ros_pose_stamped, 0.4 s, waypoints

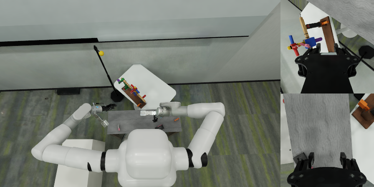R 307 -92 168, 11 18 -98, 99 -10 9, 53. L 386 242 247, 33 -62 -71, -25 67 -70, 33. Camera 37 14 1368, 38 0 -93, -4 -100 -2
right_pose: {position: {x: 0.3066, y: -0.0919, z: 0.1675}, orientation: {x: -0.736, y: -0.669, z: -0.102, w: 0.033}}
right_gripper: {position: 0.0530}
left_pose: {position: {x: 0.3862, y: 0.2416, z: 0.2474}, orientation: {x: -0.184, y: 0.907, z: -0.363, w: 0.108}}
left_gripper: {position: 0.0329}

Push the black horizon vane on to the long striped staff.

right_pose: {position: {x: 0.2268, y: -0.1384, z: 0.0836}, orientation: {x: -0.577, y: -0.817, z: -0.008, w: 0.004}}
right_gripper: {position: 0.0542}
left_gripper: {position: 0.0333}
